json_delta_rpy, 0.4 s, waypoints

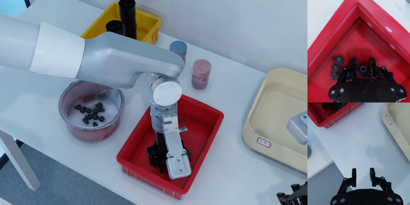R 393 -347 194, 24 40 -89, 86 -51 0, 27. L 406 -85 19, -18 -18 -97, -70 71 0, 26. Camera 33 -265 853, 50 30 -81, 51 -86 0

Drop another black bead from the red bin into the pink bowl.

{"right": {"position": {"x": 0.0, "y": 0.1, "z": 0.1}, "rotation": {"roll": 0.0, "pitch": 0.0, "yaw": -0.1}}, "left": {"position": {"x": 1.2, "y": 2.0, "z": 0.0}, "rotation": {"roll": -0.4, "pitch": 0.0, "yaw": 0.0}, "grip": 0.00}}
